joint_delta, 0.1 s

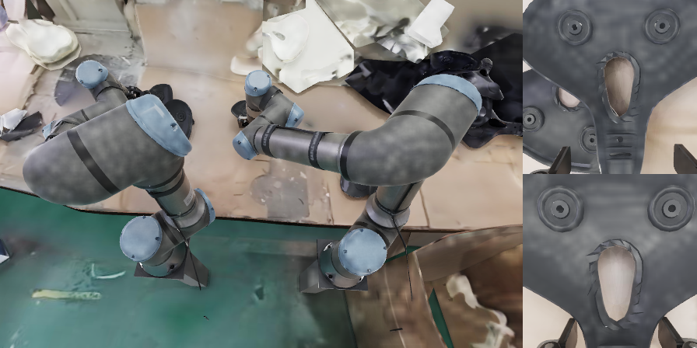R joints -38 -102 -114 -47 82 51, 465 12 92, 18 1 -98, 0 -100 -1, 72. L joints -50 -87 -128 -40 78 135, 476 456 130, 32 0 -95, -94 12 -31, 88. Camera -172 -22 959, 46 1 -89, 6 -100 2

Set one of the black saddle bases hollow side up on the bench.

R499486492522499500460 L494468492539499498499
